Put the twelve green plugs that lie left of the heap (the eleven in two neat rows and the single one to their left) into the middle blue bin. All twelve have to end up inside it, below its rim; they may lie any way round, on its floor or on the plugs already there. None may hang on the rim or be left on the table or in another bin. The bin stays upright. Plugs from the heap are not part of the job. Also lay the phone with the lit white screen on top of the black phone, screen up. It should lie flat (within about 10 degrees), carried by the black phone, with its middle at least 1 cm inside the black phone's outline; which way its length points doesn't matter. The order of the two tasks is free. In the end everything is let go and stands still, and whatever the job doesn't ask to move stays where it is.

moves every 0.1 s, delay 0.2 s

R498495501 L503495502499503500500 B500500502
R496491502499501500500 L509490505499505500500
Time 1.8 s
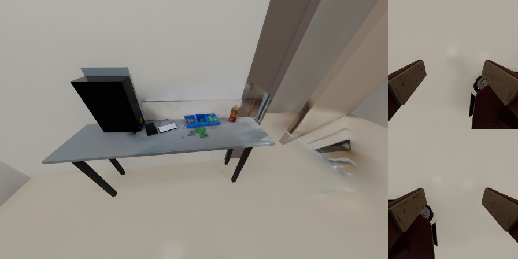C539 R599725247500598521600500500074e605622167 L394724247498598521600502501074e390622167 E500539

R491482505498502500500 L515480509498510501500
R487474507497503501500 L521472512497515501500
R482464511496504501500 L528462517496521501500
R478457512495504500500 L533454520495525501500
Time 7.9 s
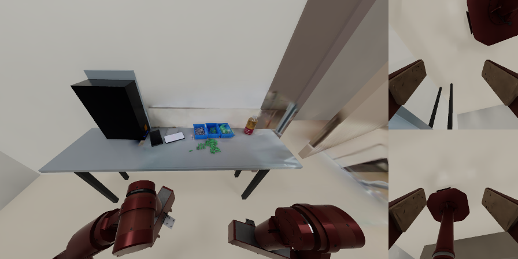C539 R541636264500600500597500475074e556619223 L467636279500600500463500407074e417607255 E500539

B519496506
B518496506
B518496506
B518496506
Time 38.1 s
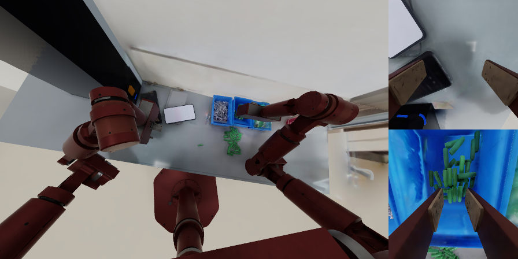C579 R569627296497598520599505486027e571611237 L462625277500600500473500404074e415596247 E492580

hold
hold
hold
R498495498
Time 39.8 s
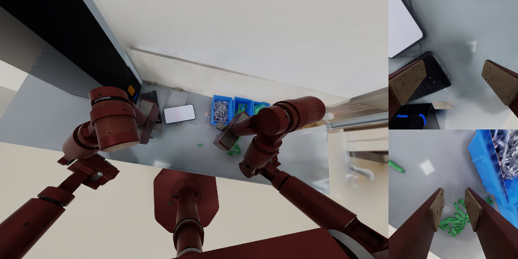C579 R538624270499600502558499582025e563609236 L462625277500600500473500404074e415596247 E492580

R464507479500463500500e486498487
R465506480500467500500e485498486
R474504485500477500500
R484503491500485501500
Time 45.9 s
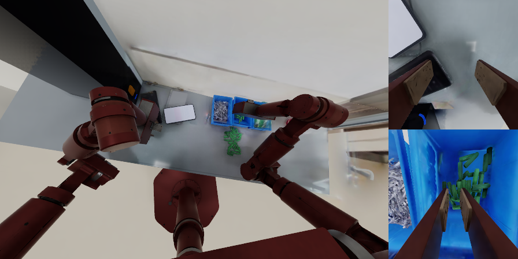C579 R565627300497596527599508485013e565610233 L462625277500600500473500404055e415596247 E492580

hold
R502494497 L503500499
R504488494498500500500 L506500498500498500500
R499482487496498499500e508497519 L511500496500495499500
R494477480496497498500e506496521 L516501495500494498500e500495505
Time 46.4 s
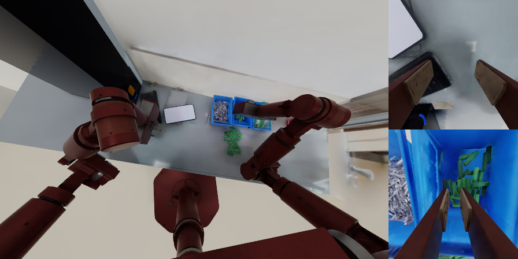C579 R565626299496596526599508486013e565610234 L463625277500600500474500404054e415595247 E492580

R478485472495493498500 L518501494499494498500e498493507
R464494465494490498500 L517500495499494498500
R457502463493485497500 L518500494500493498500
R456508464492482497500 L518501493500493498500
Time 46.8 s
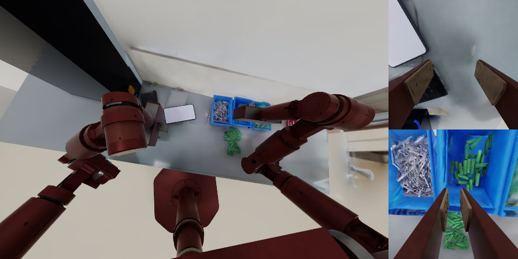C579 R559619289497598519600504493013e564609239 L470625275502600500483500401054e417594248 E492580

R459513474490478497500 L519501494500493498500e502495505
R461517483489475497500 L519501494500493498500e500492508
R459512494493480498500e480491495 L517500495500494498500
R458506503497485499500e477488498 L518500495500493498500
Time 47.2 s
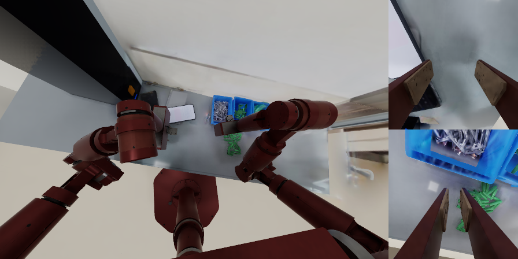C579 R543622276498600507598501518013e558608233 L477626272505600500493500400054e420594248 E492580

R473505502499490500500 L518501494500494498500
R488505498500493500500 L517501494500494498500e501493506
R500505496500497500500 L512501496500495498500e495491511
R508504495 L506500498
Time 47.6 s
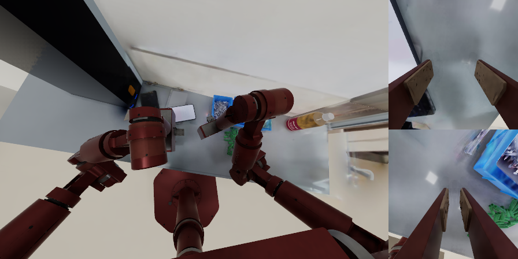C579 R527626275500600500591501541013e550604232 L485626270508600501503501400054e424593247 E492580

R506502497 L503500499
R502501499
hold
hold
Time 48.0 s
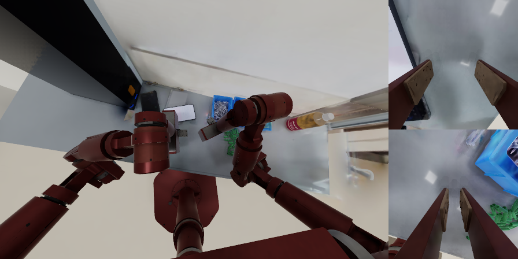C579 R528628274500600500590500544013e552606230 L488626269510599501508501400054e423591250 E492580

hold
B503505505
B506508509
B509512514
B511514515
B512515517
B513515517
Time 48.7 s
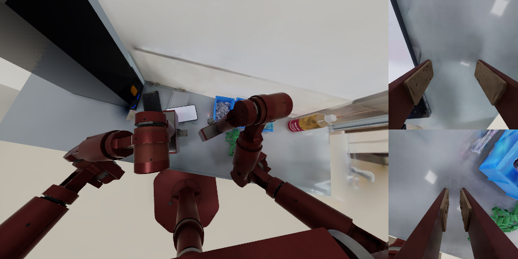C579 R528628274500600500590500544013e552606230 L488626269510599501508501400054e423591250 E492580

B513515517
B513514517
B512514516
B512514516
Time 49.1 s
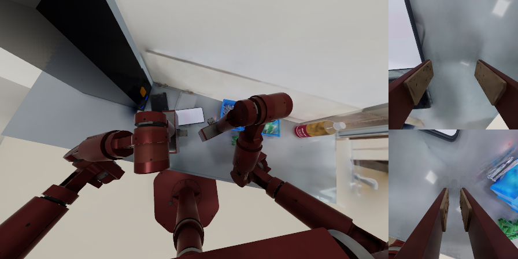C579 R528628274500600500590500544013e552606230 L488626269510599501508501400054e423591250 E492580

B512514516
B512514517
B512515517
B512515517
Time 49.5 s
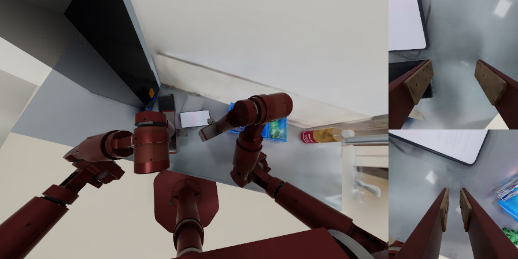C579 R528628274500600500590500544013e552606230 L488626269510599501508501400054e423591250 E492580

B512515517
B512514517
B513514517
B509510512
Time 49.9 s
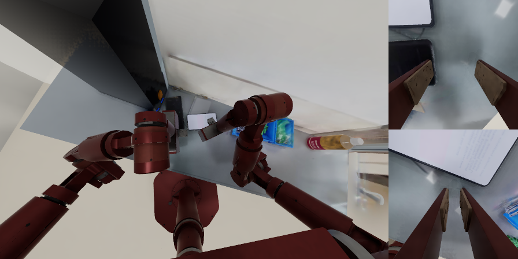C579 R528628274500600500590500544013e552606230 L488626269510599501508501400054e423591250 E492580

B506507507
hold
hold
hold
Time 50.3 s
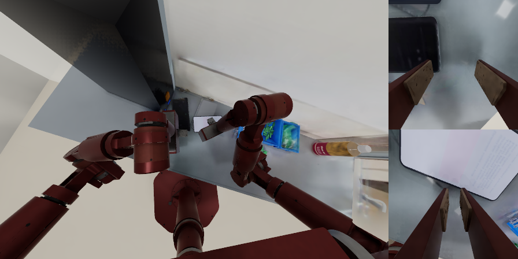C579 R528628274500600500590500544013e552606230 L488626269510599501508501400054e423591250 E492580

hold
R502500504500499500495
R503500508500499500495
R505500512500500500495
R506500515500500500495
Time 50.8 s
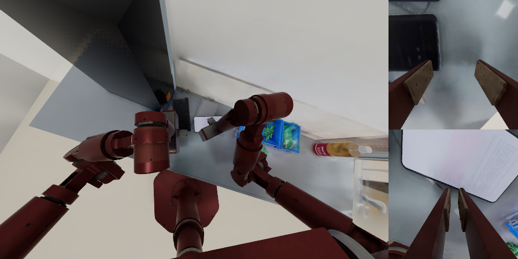C579 R529628274500600500589500545008e552606230 L488626269510599501508501400054e423591250 E492580

R505499513
R505499510
R503500505
hold
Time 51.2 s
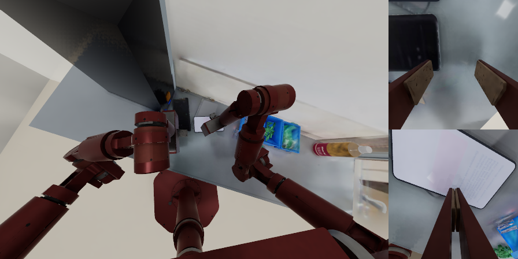C579 R531628279500600499589501545000e553605235 L488626269510599501508501400054e423591250 E492580

hold
hold
R500502501
R500504502
R501506502
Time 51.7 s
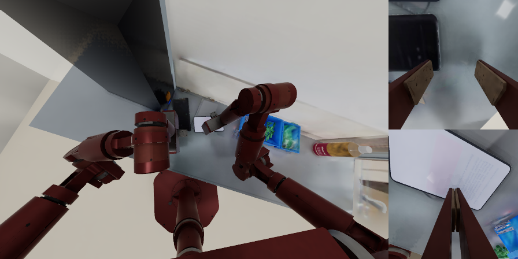C579 R532628280500600499589500545000e554605235 L488626269510599501508501400054e423591250 E492580

R501508501
R501506501
R500505500
R500504500
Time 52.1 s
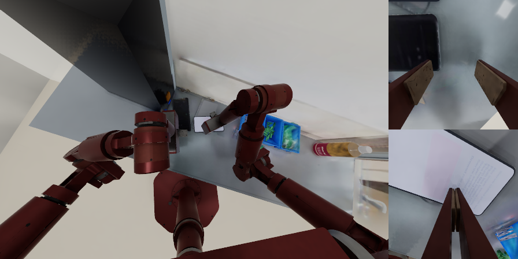C579 R532630281500600500589500545000e555606235 L488626269510599501508501400054e423591250 E492580

R500502500
hold
hold
hold
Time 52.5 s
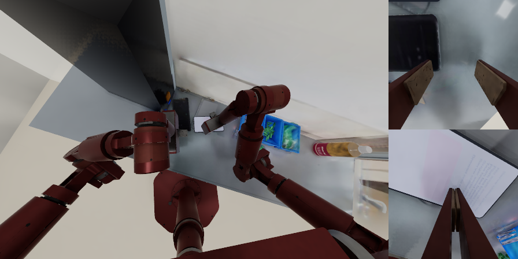C579 R532631281499600500589501545000e555606234 L488626269510599501508501400054e423591250 E492580

hold
R501501500
R501500499
R503500497
R504500495
R505500494
R506501493
R506501492
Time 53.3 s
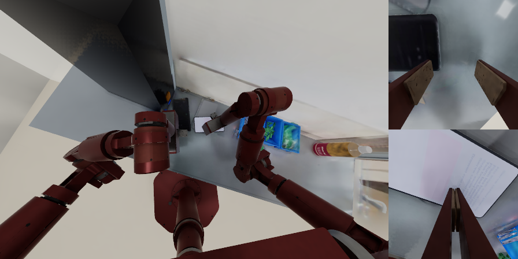C579 R533631280499600500589501545000e556607233 L488626269510599501508501400054e423591250 E492580

R506500492
R506500493
R507501493
R506501493
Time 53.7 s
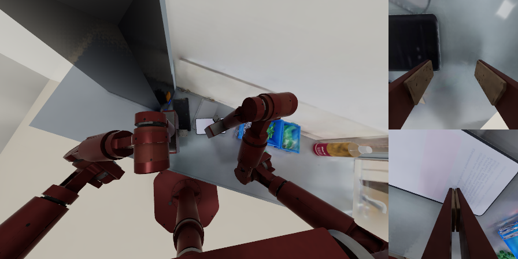C579 R535631277499600500589501545000e557608231 L488626269510599501508501400054e423591250 E492580

R505500493
R504500495
R502500497
R501500498
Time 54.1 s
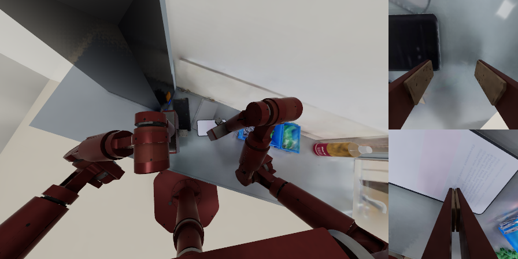C579 R537631275499600501589501545000e559609229 L488626269510599502508501400054e423591250 E492580

hold
hold
hold
R501498500 L503500502499499500483
R501496500 L505501504499500500483
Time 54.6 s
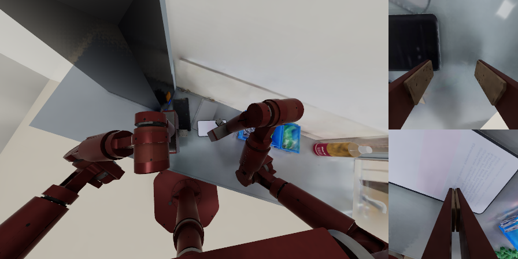C579 R538631274499600500589501545000e559610229 L488626269510599502508501400054e423591250 E492580

R503494502500492500500 L510501507500501500494
R506492505501484501500 L513502511e500482515
R512494509502474502500 L516502513e501478519
R516497511502464503500 L517501515
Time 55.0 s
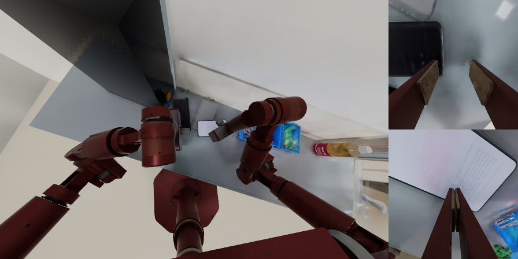C579 R539630274499600500585501553000e561610232 L492627271510599500508500400039e425588251 E492580

R518498513502460504500 L517502515501501500500
R520498514502458504500 L519502514
R519499512502462503500e526501515 L517502513500501500500e509478512
R517499511502465503500e522500512 L515501512e505473515
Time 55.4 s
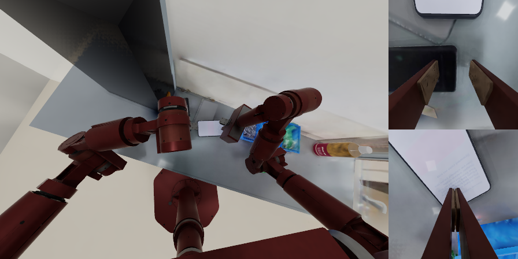C579 R546628279493600501543502590000e572611240 L499628277510599501507500400039e428581256 E492580

R511499508502475502500 L510500510
R508500506501485501500 L507500506
R504500502500493501500 L503500503
hold
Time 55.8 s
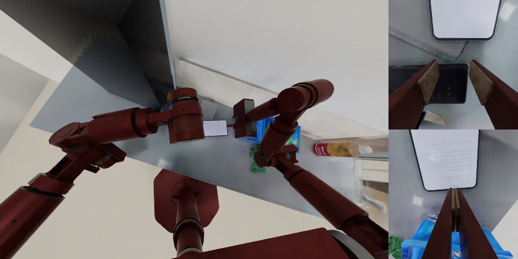C579 R552628283490599499498501600000e581611245 L504628282510599501506500400039e431573260 E492580

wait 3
B497498500
B494495500
B490493500
B487491500
B485490500
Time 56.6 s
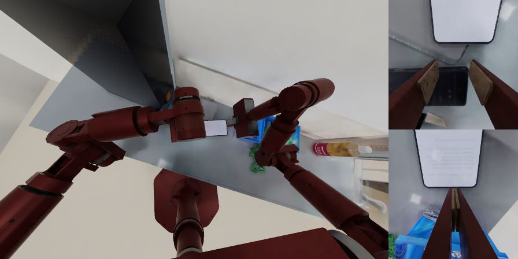C579 R552628283489599499494501600000e582611245 L505628282510599501506500400039e431572261 E492580

B489493500
B493495500
hold
hold
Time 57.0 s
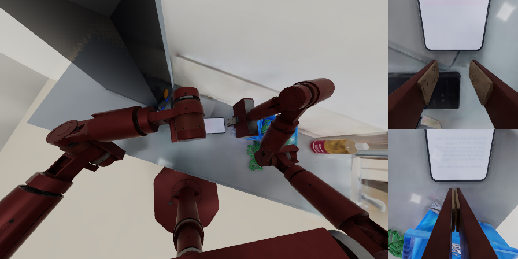C579 R552628283489599499494501600000e582611246 L505628282510599501506500400039e431572261 E492580

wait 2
R500503501 L500503499
R499506502 L500506498
R499509502 L499508498
R499510501 L500510498e495495504
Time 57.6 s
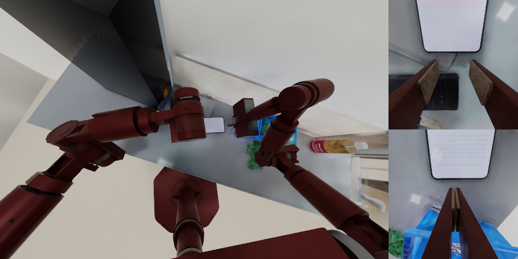C579 R552628284489599499494500600000e582611245 L505629282510599501506500400039e431572261 E492580

R498508500 L501508499e496491506
R497506500e490502492 L503505501
R495503499e487500493 L504503501
R493501499 L506500500
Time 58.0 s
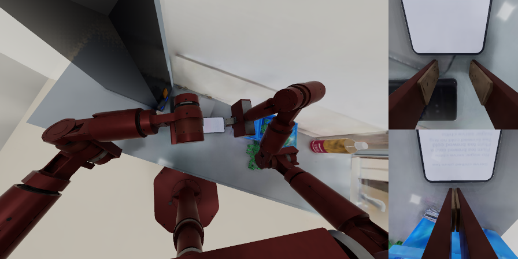C579 R552632284489599499494500600000e582612243 L505633281510599501506500400039e430571262 E492580

R495500500 L506500500e503489504
R496500500 L504500500e501488506
R497500500 L502499500
Re493500497
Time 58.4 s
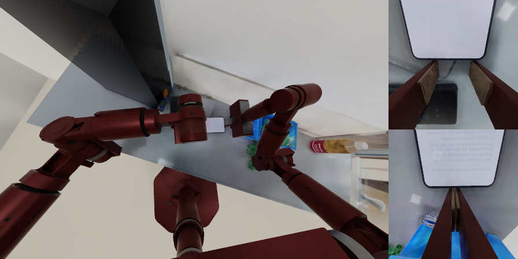C579 R550633284490599499495501600000e579612241 L507633281509600501506500400039e431569262 E492580

Re494500497
hold
hold
hold
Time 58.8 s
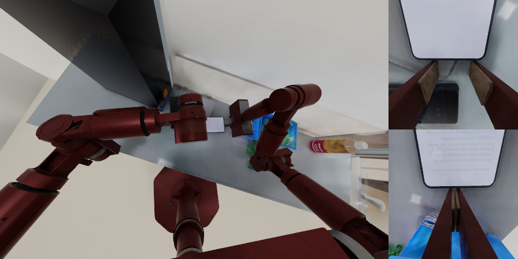C579 R550633284490599499495501600000e577612241 L506633282509600501506501400039e431567263 E492580

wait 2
L502499500
R498499499 L503499500
R498495499 L503495500
R498492500 L503492500e499488506
R499489500500498500500e490495505 L502489499e498485507
R499487500e489495506 L502486498500499499500
